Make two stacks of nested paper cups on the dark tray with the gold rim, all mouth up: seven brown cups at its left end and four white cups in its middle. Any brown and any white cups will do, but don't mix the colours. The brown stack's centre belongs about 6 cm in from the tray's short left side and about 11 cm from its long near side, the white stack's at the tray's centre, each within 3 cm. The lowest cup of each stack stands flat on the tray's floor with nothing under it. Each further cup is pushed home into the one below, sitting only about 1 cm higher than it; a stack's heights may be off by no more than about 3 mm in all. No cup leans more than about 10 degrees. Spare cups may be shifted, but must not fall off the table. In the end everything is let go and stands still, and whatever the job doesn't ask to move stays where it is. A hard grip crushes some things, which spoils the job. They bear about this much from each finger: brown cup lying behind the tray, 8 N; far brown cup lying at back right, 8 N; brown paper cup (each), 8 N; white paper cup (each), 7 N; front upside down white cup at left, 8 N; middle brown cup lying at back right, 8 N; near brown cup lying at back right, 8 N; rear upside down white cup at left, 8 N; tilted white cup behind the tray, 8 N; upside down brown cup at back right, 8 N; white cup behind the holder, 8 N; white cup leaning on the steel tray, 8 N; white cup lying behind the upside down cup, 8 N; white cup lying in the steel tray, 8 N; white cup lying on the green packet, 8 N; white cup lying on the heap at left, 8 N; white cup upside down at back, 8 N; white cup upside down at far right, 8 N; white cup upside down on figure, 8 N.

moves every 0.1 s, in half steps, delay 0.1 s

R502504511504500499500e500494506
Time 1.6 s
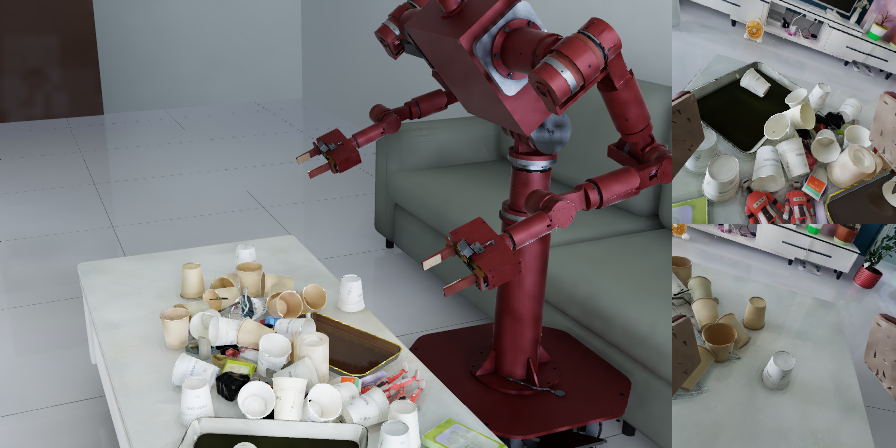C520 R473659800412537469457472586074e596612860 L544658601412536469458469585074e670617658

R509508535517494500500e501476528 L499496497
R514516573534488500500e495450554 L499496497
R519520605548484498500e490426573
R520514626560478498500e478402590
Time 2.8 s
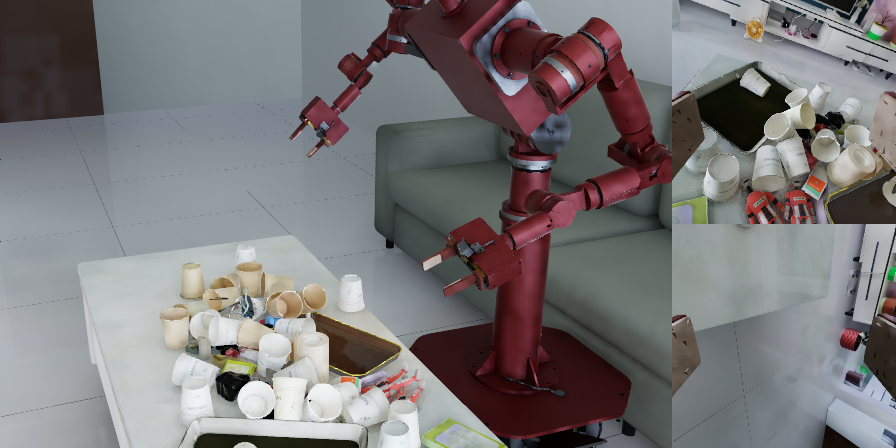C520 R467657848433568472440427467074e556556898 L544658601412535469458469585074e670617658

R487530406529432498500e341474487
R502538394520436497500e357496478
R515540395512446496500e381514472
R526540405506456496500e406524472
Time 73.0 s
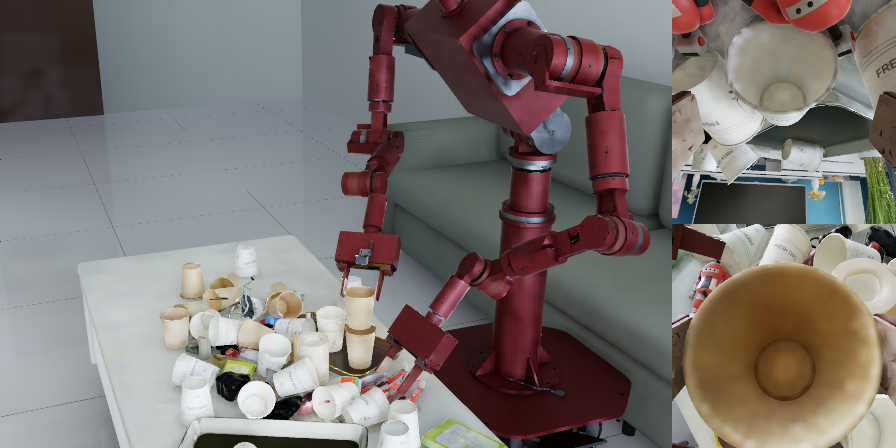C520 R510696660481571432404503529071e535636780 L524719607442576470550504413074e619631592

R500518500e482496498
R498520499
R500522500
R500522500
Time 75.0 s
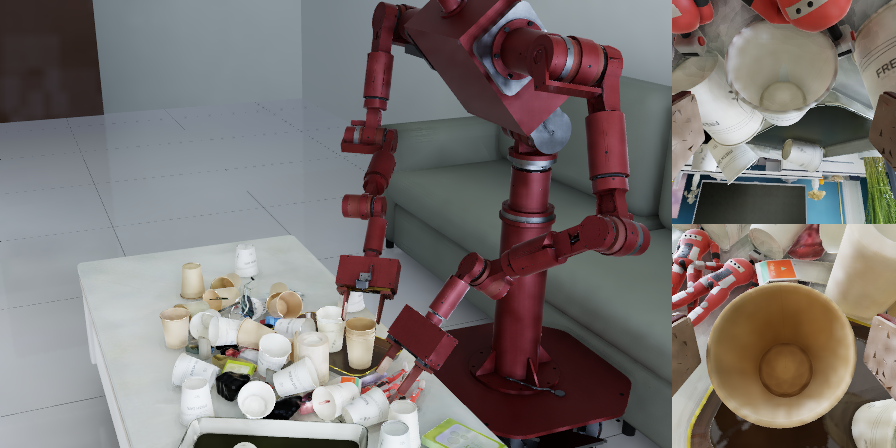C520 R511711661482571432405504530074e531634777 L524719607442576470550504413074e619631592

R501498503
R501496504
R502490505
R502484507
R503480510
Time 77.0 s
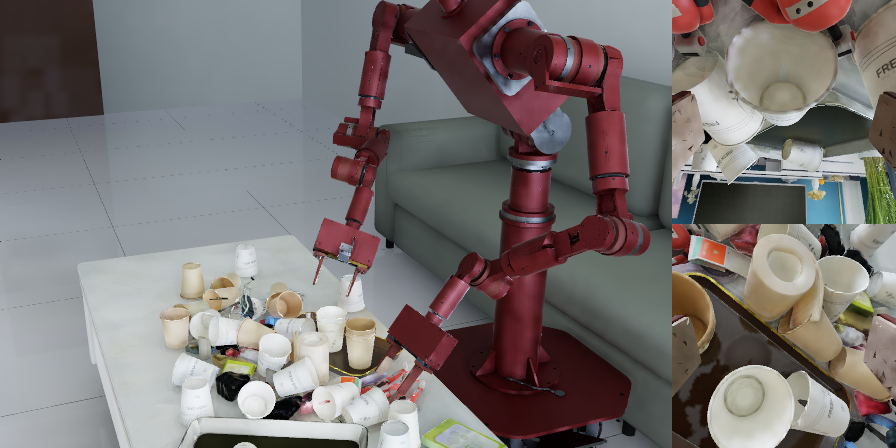C520 R491694670466577446407463506074e526634781 L524719607442576470550504413074e619631592

R480484510505498508500e496500501
R496496501
hold
hold
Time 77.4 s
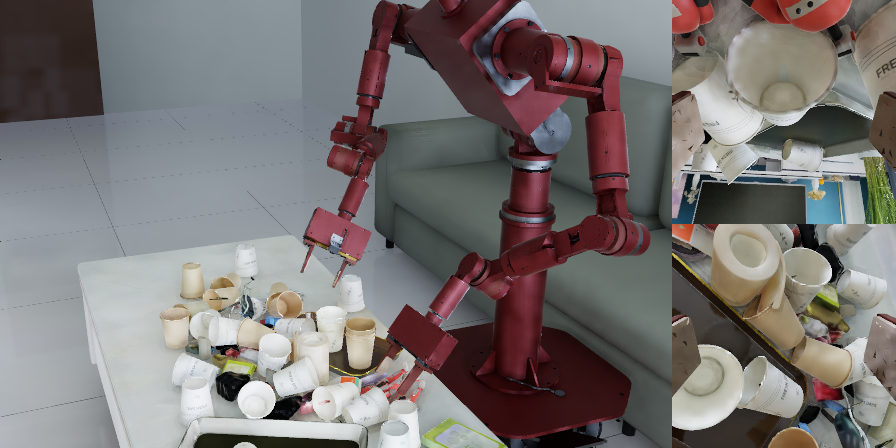C520 R486690672461577449411455502074e524634781 L524719607442576470550504413074e619631592

hold
R471564568527502508500e491502507
R415660710580506519500e475502521
R433616667563506514500e479500516
R455562624543506509500e486500510
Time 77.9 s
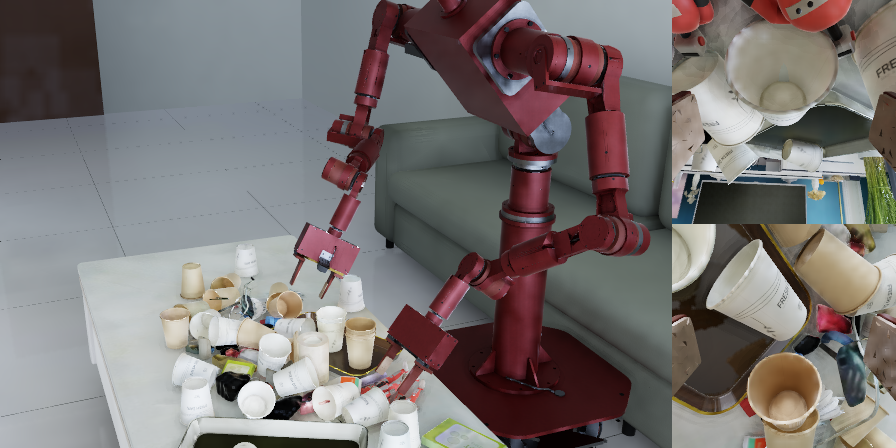C520 R477709696454586477414451488074e521634783 L524719607442576470550504413074e619631592

R472536577528502506500e492500505
R488512528508502503500
hold
hold
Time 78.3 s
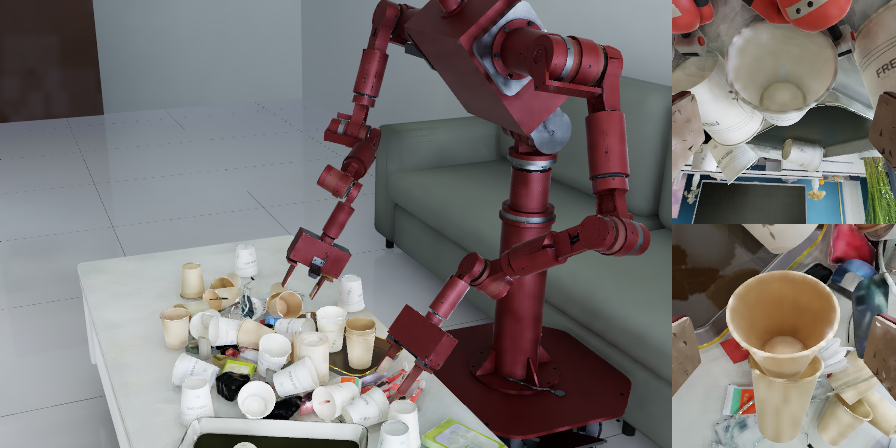C520 R472715709451586491415450482074e520634784 L524719607442576470550504413074e619631592

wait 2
R496508499
R490516498
R488518498
R489518496
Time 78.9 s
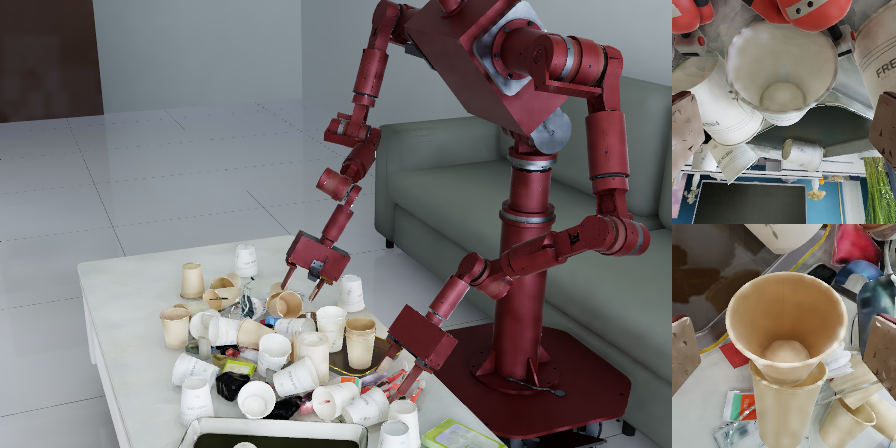C520 R471717709451586491415450482074e520633783 L524719607442576470550504413074e619631592

R491518497
R491518497
R491518497
R488518498
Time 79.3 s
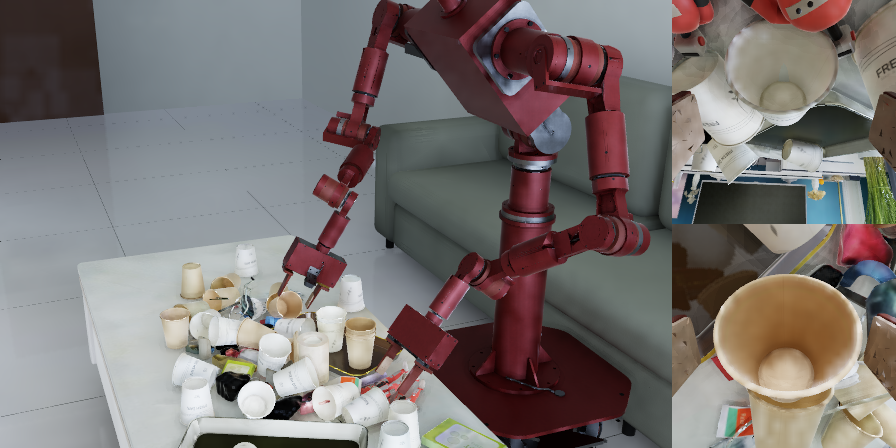C520 R469721708451586491415450482074e519632780 L524719607442576470550504413074e619631592

R488516498
R491514497
R493510495
R494508498
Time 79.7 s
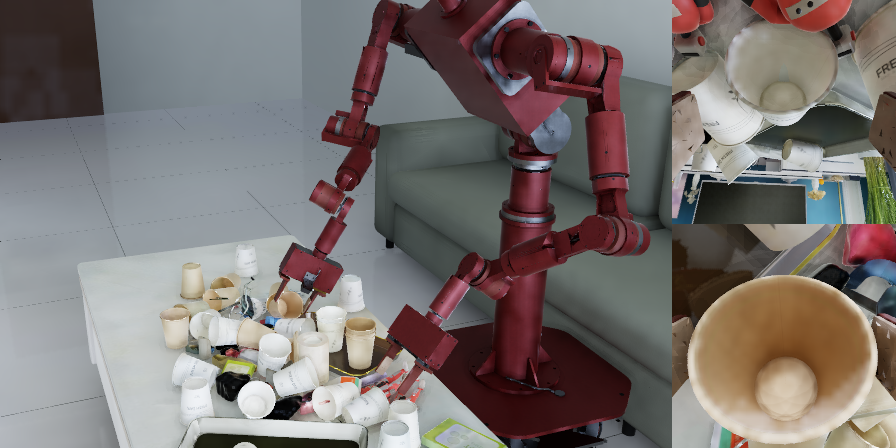C520 R467725708451586491415450482074e518630777 L524719607442576470550504413074e619631592

R498504499501500498495
R500500500501500498495
hold
hold
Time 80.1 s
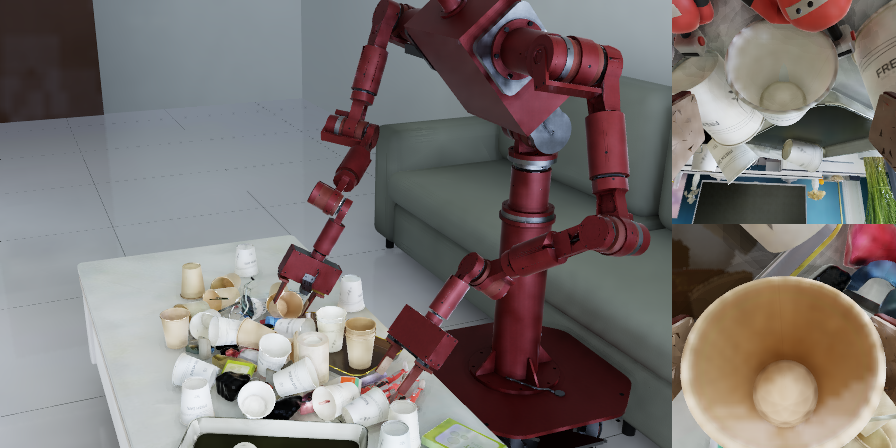C520 R466726707451587491415450483071e518629776 L524719607442576470550504413074e619631592

hold
R503498491500500500495
R504496482500500500509
R505496481
R506494479
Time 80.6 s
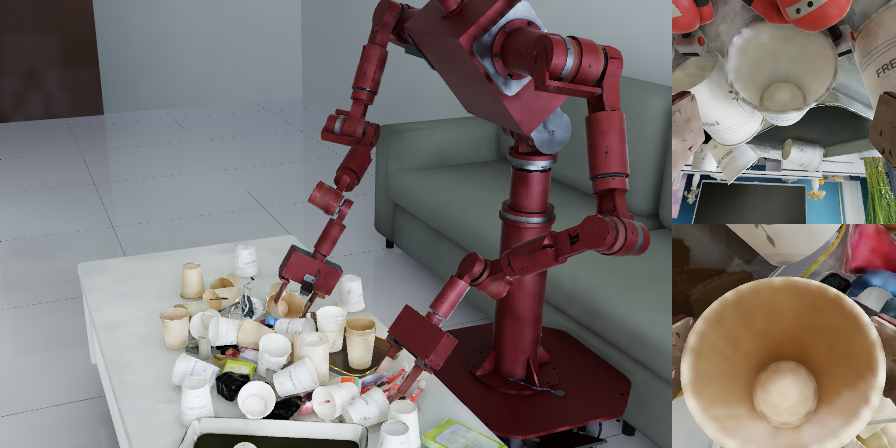C520 R467725705451587491415451482071e518628773 L524719607442576470550504413074e619631592

R506494479
R506494479
R504486482
R503480486
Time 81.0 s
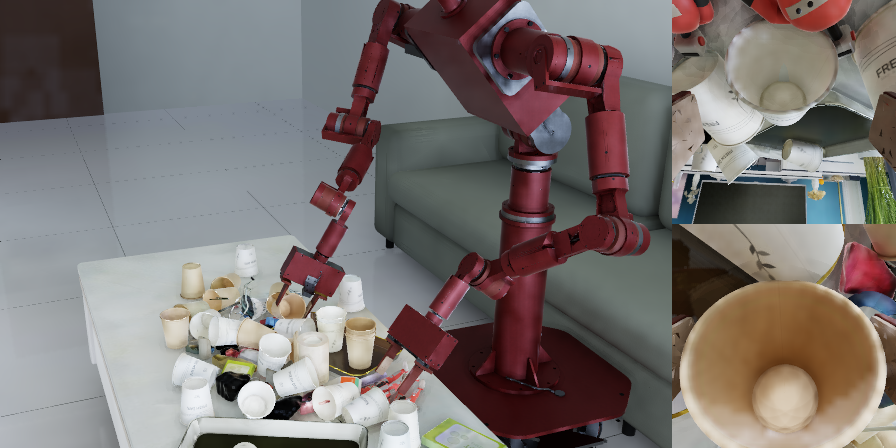C520 R468724701451587491415450482071e519625769 L524719607442576470550504413074e619631592

R503478492
R502474494
R499474497
R500476500
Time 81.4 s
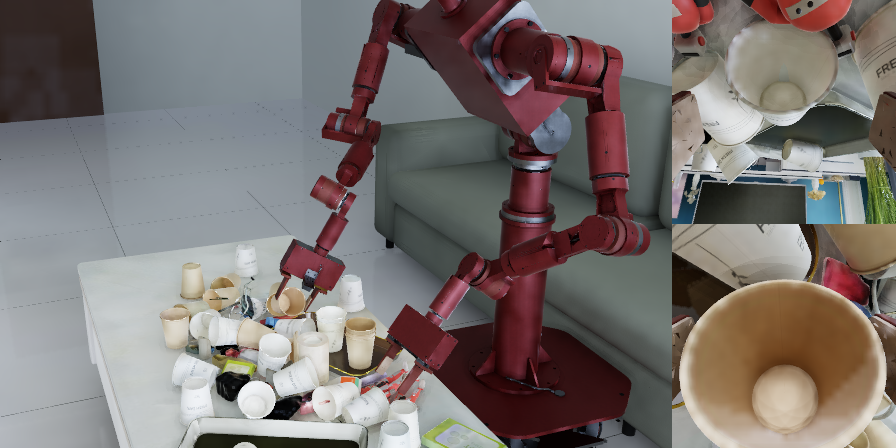C520 R468718699451587491415450483071e518626770 L524719607442576470550504413074e619631592

R500476500
R501476503e486504516
R499476502e484502515
R497474501
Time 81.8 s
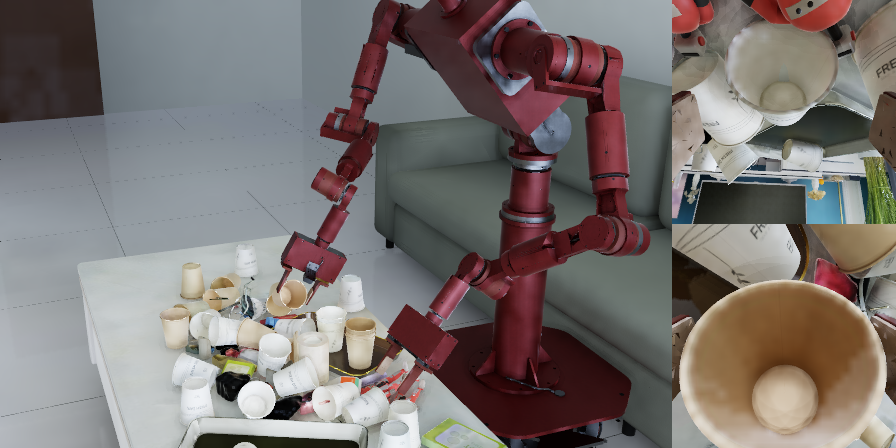C520 R469713699451587491415451482071e517627773 L524719607442576470550504413074e619631592

R500474500
R499476502
R499486502
hold
